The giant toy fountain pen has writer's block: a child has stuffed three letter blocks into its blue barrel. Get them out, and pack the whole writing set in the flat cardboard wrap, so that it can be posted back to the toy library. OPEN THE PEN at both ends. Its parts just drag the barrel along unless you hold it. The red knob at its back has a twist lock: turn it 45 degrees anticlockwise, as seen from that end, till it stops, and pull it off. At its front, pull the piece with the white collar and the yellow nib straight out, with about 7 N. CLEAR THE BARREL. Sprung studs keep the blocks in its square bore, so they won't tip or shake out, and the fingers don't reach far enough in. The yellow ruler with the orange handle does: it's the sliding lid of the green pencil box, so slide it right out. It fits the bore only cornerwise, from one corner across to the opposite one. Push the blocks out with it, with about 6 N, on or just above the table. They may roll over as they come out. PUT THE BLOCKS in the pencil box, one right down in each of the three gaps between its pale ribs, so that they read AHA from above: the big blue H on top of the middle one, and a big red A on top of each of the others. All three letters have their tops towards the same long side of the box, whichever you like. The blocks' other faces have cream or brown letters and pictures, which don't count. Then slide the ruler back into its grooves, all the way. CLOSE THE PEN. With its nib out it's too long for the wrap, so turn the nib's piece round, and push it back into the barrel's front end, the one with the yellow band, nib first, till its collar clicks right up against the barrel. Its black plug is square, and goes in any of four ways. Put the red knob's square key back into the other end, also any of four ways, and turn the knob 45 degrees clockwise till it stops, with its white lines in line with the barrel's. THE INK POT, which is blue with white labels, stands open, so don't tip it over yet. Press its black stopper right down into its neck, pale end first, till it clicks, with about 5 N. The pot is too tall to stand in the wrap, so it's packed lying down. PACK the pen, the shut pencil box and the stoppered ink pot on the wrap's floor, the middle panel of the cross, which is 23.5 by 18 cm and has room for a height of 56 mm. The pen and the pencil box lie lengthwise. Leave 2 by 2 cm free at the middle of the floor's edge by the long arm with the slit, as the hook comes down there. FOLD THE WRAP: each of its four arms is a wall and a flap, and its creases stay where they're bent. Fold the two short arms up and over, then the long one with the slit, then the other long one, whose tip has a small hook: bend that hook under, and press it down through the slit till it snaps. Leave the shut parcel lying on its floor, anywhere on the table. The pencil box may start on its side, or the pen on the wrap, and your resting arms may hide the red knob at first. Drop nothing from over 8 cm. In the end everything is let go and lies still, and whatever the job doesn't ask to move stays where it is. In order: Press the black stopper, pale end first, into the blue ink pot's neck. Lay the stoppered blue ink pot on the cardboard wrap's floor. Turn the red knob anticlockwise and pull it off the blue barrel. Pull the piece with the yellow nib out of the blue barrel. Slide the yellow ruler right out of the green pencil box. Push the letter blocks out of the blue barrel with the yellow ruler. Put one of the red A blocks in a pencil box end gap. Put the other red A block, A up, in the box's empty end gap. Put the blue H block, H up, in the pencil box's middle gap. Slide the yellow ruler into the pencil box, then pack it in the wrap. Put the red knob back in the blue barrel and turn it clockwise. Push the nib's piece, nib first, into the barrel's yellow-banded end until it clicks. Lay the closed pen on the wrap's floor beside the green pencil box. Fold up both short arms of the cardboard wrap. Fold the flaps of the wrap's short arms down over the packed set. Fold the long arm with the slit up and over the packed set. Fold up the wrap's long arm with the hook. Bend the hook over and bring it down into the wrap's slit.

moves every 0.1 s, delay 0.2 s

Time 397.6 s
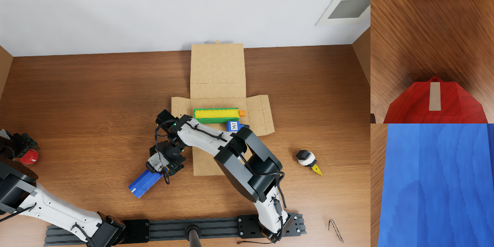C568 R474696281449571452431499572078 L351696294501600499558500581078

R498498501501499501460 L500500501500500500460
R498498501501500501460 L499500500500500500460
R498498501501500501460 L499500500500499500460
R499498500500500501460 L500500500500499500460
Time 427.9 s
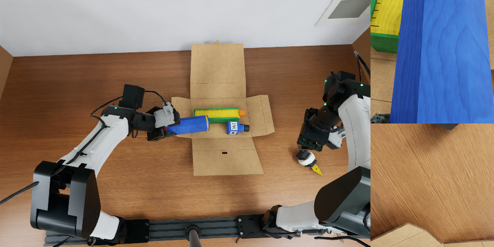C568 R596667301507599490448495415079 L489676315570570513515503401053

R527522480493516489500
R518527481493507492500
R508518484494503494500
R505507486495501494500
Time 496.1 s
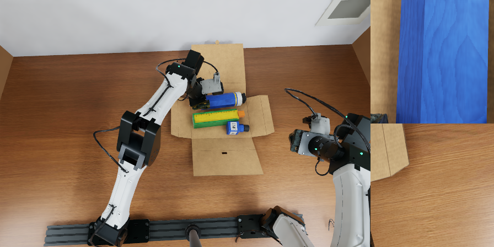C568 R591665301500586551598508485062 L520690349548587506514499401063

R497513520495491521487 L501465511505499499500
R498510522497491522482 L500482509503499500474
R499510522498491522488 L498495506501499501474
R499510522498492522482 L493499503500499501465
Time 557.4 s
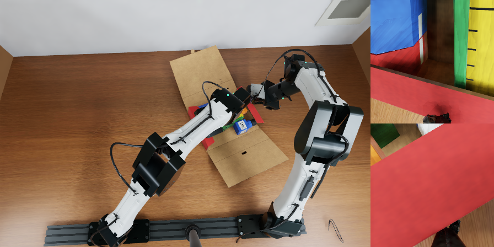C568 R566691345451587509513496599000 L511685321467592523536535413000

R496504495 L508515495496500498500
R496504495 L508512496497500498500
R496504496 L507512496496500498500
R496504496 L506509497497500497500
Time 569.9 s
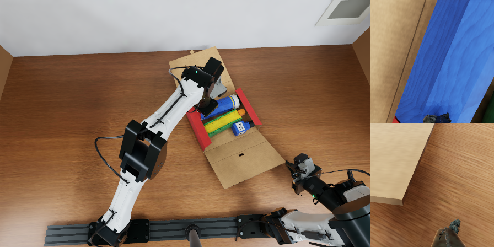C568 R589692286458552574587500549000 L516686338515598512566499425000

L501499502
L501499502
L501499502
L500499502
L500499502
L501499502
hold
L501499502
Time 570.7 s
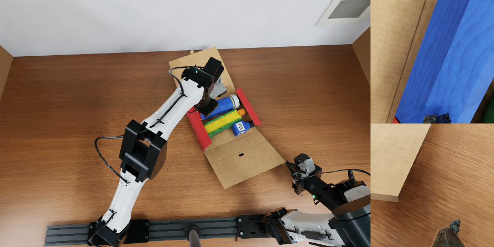C568 R589693286459553574587500549000 L516686338515598512566499425000

L501499502
L499506500500501501500
L498514498498501502500
R493500499 L496517496497500503500
R485500499 L496518496497500503500
R476501497 L496518496497500503500
R466503495498500505500 L496517496497500503500
R467498497498500506500 L496517496497501503500
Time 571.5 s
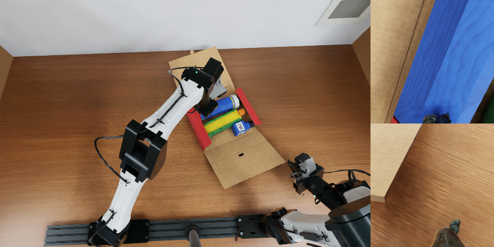C568 R589692286462553576587494548000 L516686337514598512566499425000

R469492500498500507500 L496517496497500503500
R474483505498500506500 L496517496497500503500
R475477508498501507500 L496517496497500503500
R475474510497501508500 L496517496497500503500
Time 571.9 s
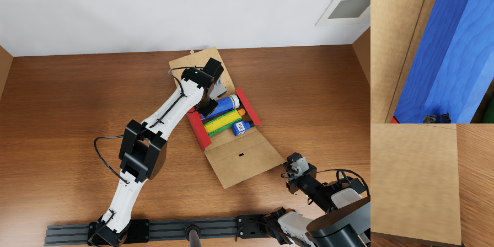C568 R583688287462554575587491549000 L516686337515598512566499425000

R474474510496502510500 L496517496497500503500
R475475513496502510500 L496517496497500503500
R478475517496502509500 L496517496497500503500
R481475521496503509500 L496517496496500503500
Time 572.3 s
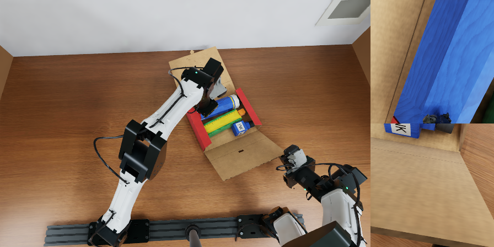C568 R577679291461553575586491550000 L516686337515598512566499425000

R483475523496503508500 L496517496496501503500
R484477526496504507500 L497517496497501503500
R485479528496504507500 L497517497497500503500
R485482529496504506500 L496517496496500503500
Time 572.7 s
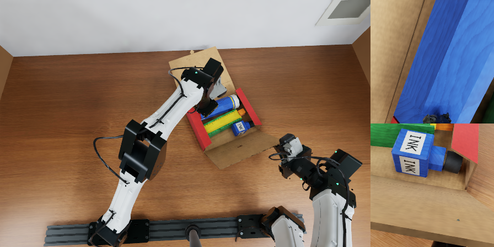C568 R571671299460552575586493551000 L516686337515598512566499425000

R485485531496503506500 L496517496496500503500
R486490532496503505500 L497517497497500503500
R486494533496503505500 L497517497497500503500
R486497534496504504500 L496517496497500503500
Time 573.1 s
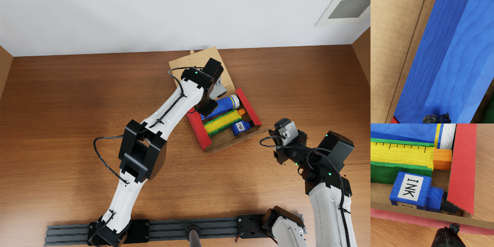C568 R566665309458551575586494551000 L516686337515598512566499425000

R486500535496503504500 L496517496497500503500
R486505535496503503500 L496517496496500503500
R486508535496503502500 L496517496496500503500
R487514533497503502500 L497517496497501503500
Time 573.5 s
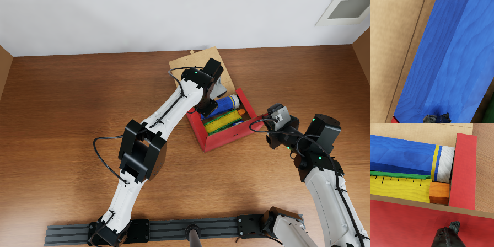C568 R561664320458551575586497551000 L516686337515598512566499425000

R488517532497503501500 L497517497497500503500
R489525528496503501500 L496517496496500503500
R489529526496503501500 L496517496496500503500
R491531521496502501500 L497517496497501503500
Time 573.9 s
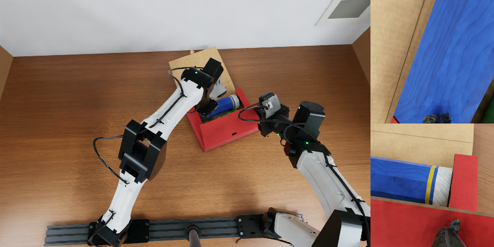C568 R557667331458550576586497550000 L516686337515598512566499425000

R493531516496502501500 L497517497497500503500
R494530512496502500500 L496517496496500503500
R494531508496502500500 L496517496496500503500
R495531504495502500500 L496517497497500503500
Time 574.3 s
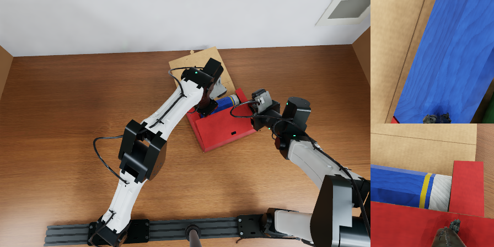C568 R555674337457549576587497550000 L516686337515598512566499425000

R496533500493502500500 L497517497497500503500
R497532495491502500500 L496517496496500503500
R498532491489502500500 L496517496496500503500
R498527491490502500500 L496517497497500503500
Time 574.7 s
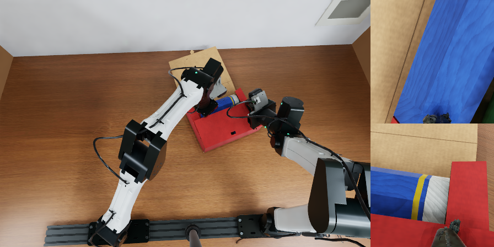C568 R554679340458549576587497550000 L516686337515598512566499425000

R497525491491501500500 L497517497497500503500
R497516493493501500500 L497515497497501503500
R497512494494501500500 L498513498498501502500
R497507496496501500500 L498511499
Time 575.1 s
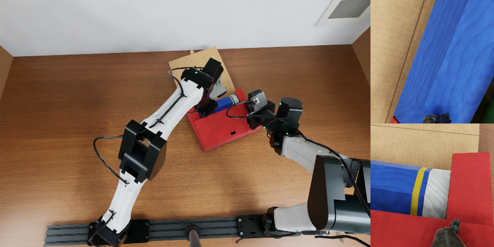C568 R554680339458550576587498549000 L516686337515598512566499425000

R497505497497501500500 L498511499
R497500498 L500504501500500501500
R497495499498500500500 L502496503501500500500
R497495500 L501497503
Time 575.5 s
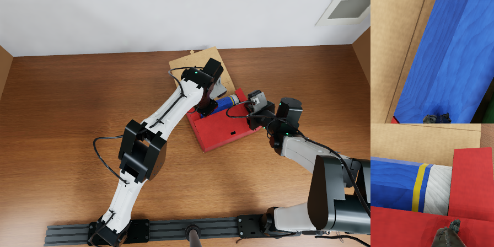C568 R554680339458551575587499549000 L516686337515598512566499425000

R497495501 L502497504
R497495501 L503497505
R497496501 L503497505
R497496501 L503497505
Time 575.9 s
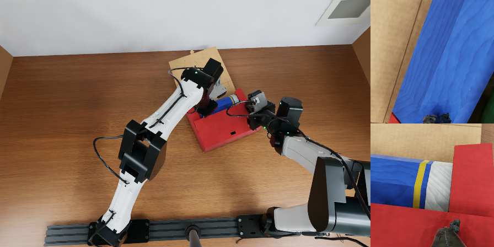C568 R555680338458553574587500549000 L516686337514598511566499425000

R497496501 L502497505
R497496501 L502498505
R497496501 L501501503
R497496501 L501501503
R497496501 L500503502
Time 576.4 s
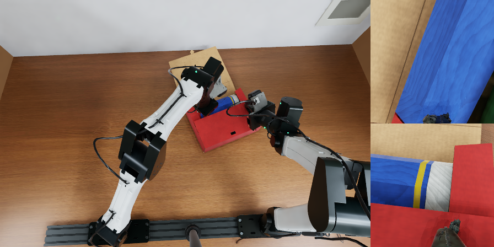C568 R555680338458553574587500549000 L516685338515598513566500425000

R497496501 L500503502
R498498501 L501503502
L501503502
L500503502
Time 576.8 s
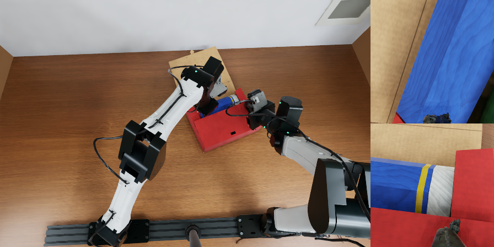C568 R554679339458552575587499549000 L516685338515598513566500425000

L500504502
L500504501
R498491498499501499500 L499496501499501502500
R497481495497502498500 L499487500498501503500
R498480496492505496500 L495476511501502498500
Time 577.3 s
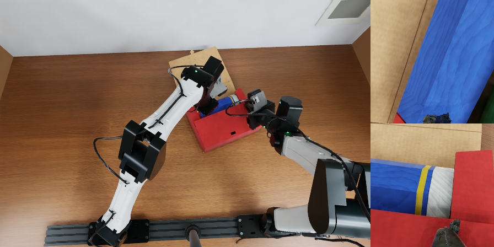C568 R554679338459554574587500549000 L516684337514598512566499425000

R500483499488508493500 L489478520504502494500
R502498498483511492500 L481498521504505490500
R504507497480512491500 L476510521505508486500
R506507496479513490500 L473509518506512483500
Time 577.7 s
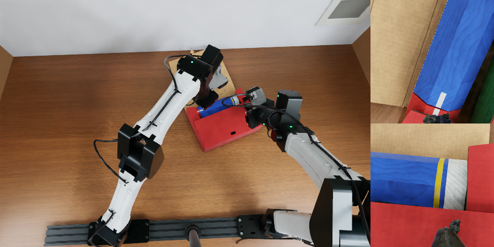C568 R551675335465567565589504545000 L514674343521596517566499425000

R506505498480513490500 L474503516507514482500
R505507498480514489500 L476499519508516480500
R505509496479514489500 L477498519509516479500
R506510496479514489500 L478507519508517478500
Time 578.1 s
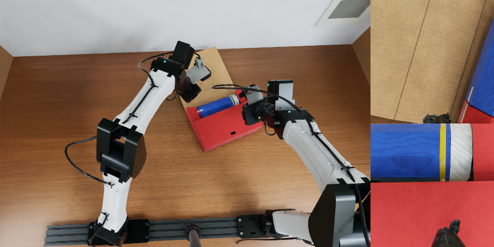C568 R551674332478584549594505534000 L503676352539589525560496420000

R506510498480514490500 L478515517506517478500
R505511497481513490500 L480509521509517477500
R503513495482512491500 L481509525510517477500
R504526494487509493500 L482513525509517477500
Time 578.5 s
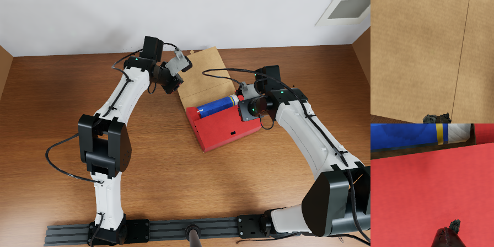C568 R551673329492595529597502522000 L493672363560574531550495413000

R505538493492506495500 L482511526510517477500
R505541493494503497500 L483510522511517476500
R505543487492502497500 L484511518511517475500
R503527492494501499500 L486521515508515478500
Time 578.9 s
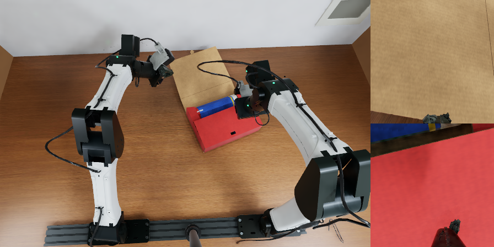C568 R551677329497597524599499516000 L484674373577556530539495408000

R502510497498500500500 L487529513507513481500
R502506498 L494547504503509487500
R502506498 L499562496499507492500
R502506498 L503562492497505495500
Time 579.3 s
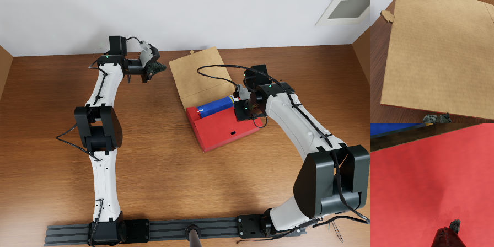C568 R551680329498597523599499515000 L478679379589539526529498404000

R502506498 L504563491495503496500
R502506498 L504557491494502496500
R502506498 L504552490493502496500
R502506498 L505531493495502497500
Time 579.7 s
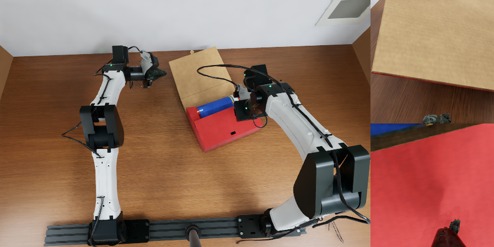C568 R551680329498597523599499515000 L478690380590536525527501404000

R501506497 L506512496498502498500
R501507496 L505509496498502498500
R501507496 L503509496
R501506496 L503509497
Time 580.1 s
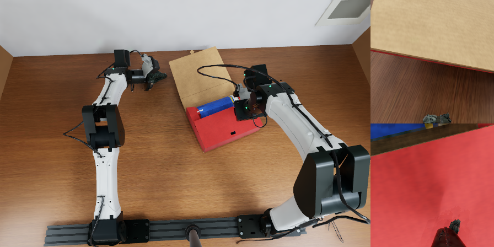C568 R551680329498597524599499515000 L478693380590536525526501404000

R501505497 L503509497
R501505497 L503509497
R501505497 L503509497
R501505497 L503509497
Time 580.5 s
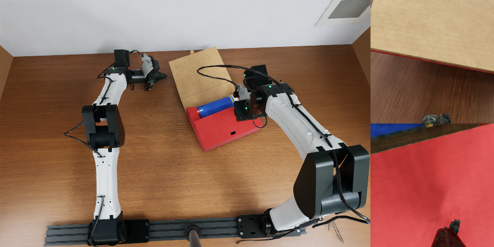C568 R551680329498597523599499515000 L478693380590536525526501404000

R501505497 L503509497
R501505497 L503509497
R501504498 L503509497
R501503499 L503509497
R501502500 L503509497
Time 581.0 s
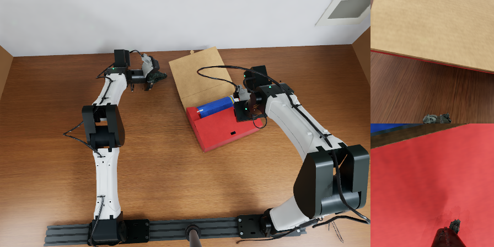C568 R551681328498597523599499515000 L478693380590536525526501404000

R501502500 L503509497
R500502500 L503509497
R501502499 L503509497
R500502500 L503509497
R500502499 L503509497
R501502500 L503509497
R500502500 L503509497
R500502499 L502510498
R500502500 L503512497
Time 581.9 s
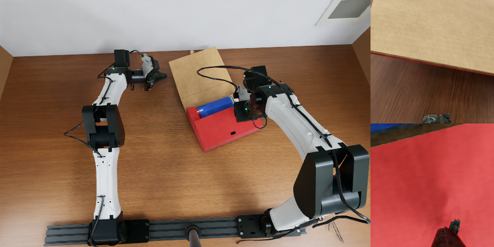C568 R551681328498597523599499515000 L478692380591535524526500403000

R501503499 L503514497
R500502499 L503514497
R501502500 L503515496497501500500
R500502500 L503515495497501500500
